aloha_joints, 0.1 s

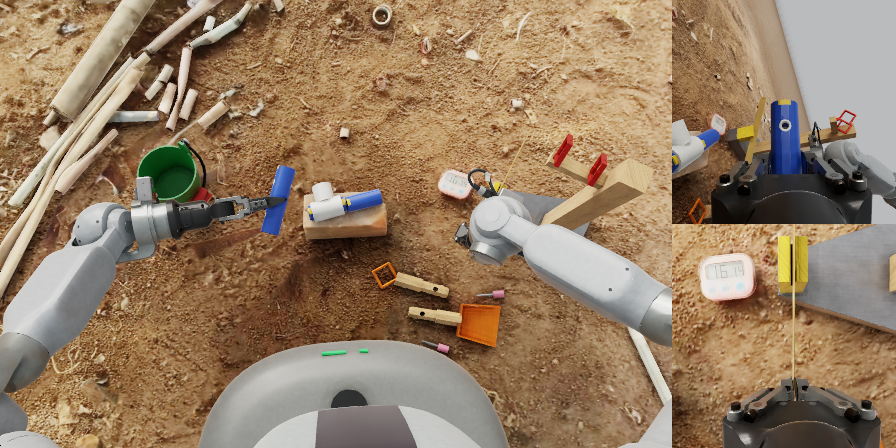R joints -17 44 -52 85 132 -11 58, 408 -260 77, 12 -7 -99, -47 -88 0, 2. L joints 35 -43 24 -61 -85 37 62, 452 121 280, 20 -97 -12, -24 -17 96, 32. Camera 148 25 1255, 26 0 -97, -2 -100 0
[0.606, -0.752, 0.427, -1.071, -1.478, 0.640, 1.090, 0.33, -0.305, 0.763, -0.913, 1.476, 2.311, -0.186, 1.009, 0.02]

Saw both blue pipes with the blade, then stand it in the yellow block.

[0.605, -0.784, 0.422, -1.029, -1.541, 0.719, 1.098, 0.00, -0.305, 0.764, -0.914, 1.475, 2.311, -0.185, 1.009, 0.00]
